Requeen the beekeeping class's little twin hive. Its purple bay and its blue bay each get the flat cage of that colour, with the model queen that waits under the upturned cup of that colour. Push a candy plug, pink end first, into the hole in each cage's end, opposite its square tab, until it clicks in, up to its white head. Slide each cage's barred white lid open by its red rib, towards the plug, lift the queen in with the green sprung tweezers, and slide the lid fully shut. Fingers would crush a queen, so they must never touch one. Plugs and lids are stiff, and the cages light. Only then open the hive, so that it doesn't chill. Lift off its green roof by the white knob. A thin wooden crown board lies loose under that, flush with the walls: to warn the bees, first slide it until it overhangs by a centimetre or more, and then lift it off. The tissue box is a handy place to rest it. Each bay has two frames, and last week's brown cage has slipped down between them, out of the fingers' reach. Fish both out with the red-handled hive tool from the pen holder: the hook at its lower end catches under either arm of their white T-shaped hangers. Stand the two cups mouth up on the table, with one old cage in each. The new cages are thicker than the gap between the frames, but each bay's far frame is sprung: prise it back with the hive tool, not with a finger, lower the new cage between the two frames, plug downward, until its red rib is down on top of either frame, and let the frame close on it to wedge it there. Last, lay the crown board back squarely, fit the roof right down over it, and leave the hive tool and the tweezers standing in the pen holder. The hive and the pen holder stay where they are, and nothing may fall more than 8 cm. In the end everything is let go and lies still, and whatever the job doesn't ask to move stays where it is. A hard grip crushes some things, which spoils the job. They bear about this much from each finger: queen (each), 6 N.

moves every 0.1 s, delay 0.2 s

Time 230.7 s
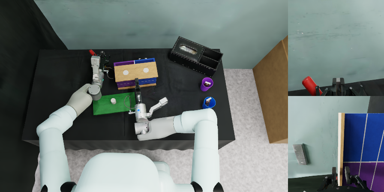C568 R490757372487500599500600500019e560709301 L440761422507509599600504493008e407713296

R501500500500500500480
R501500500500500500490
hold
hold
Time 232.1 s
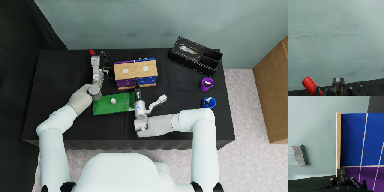C568 R489758378487500599499600500000e557708302 L440761422507509599600504493008e407713296

R498499511
R498498507
R499498503
R499499501
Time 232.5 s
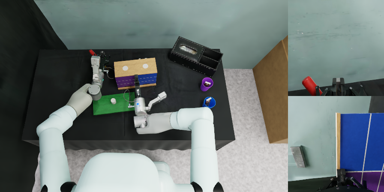C568 R488758382487500599499600500000e556707303 L440761422507509599600504493008e407713296

R499499501
R499499501
R499499502
R499499502
R499499501
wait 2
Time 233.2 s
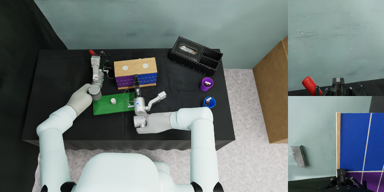C568 R488758382487500599499600500000e556708302 L440761422507509599600504493008e407713296

R504498483 L500500500500500500523
R509497466 L500500500500500500523
R526495465 L500500500500500500519
R541491474 L500500500500500500505
R551486481500501500540
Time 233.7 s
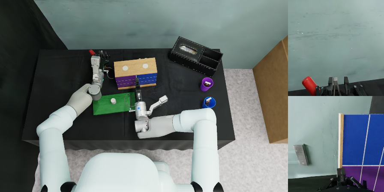C568 R492756372486499599499600501000e564707301 L440761422507509599600504493029e407713296

R550484481501501499540
R544486483500500499540 L499493478499501501500
R539489486499500500532 L498486456498502501500
R528491490500500500519 L503483441490507503500
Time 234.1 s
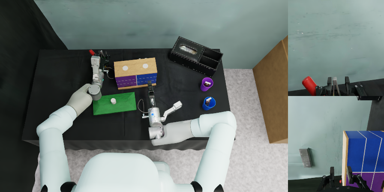C568 R511750364487499599500600501040e580703296 L440760419507509599600504493030e402710294

R520494493500501500509 L510484436483512505500
R509497496 L513487434481515506525
R503498499 L512496434480515506525e459472464
L513508434481515505518e469481466
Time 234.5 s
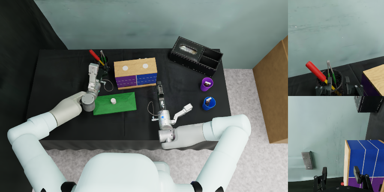C568 R519748361488499599499600501059e588699292 L443756394520530593597508477037e383699285

L512513436482515504500
L511524438482515505500
L510528441483514505500
L508531451486512504500
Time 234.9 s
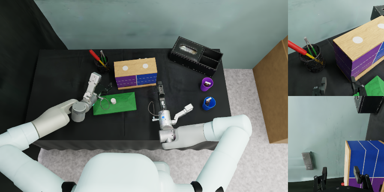C568 R519747361488499599499600501059e589699292 L449763368535556575589506454055e372692274

L507529461488510503500
L504523472492507502500
L504517479494505501500e499505496
L501510489497502501500
